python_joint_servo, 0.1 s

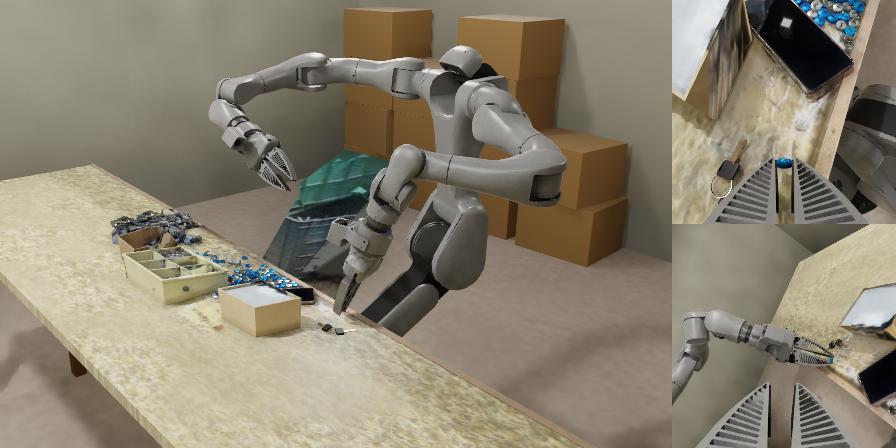R joints 11 -44 -103 -70 95 -59 69, 475 7 272, -27 89 -37, 50 -19 -84, 23. L joints 72 81 14 -129 -56 70 -28, 427 257 32, 24 -29 -93, -77 -64 0, 15. Camera 961 1686 797, -32 -88 -34, -94 34 0
right.servo_j([0.200, -0.770, -1.804, -1.227, 1.658, -1.032, 1.204])
right.gripper.move(0.023)
left.servo_j([1.262, 1.406, 0.246, -2.258, -0.981, 1.228, -0.483])
left.gripper.move(0.015)

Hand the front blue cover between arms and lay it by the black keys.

right.gripper.move(0.024)
left.servo_j([1.275, 1.412, 0.251, -2.246, -0.968, 1.200, -0.485])
left.gripper.move(0.012)
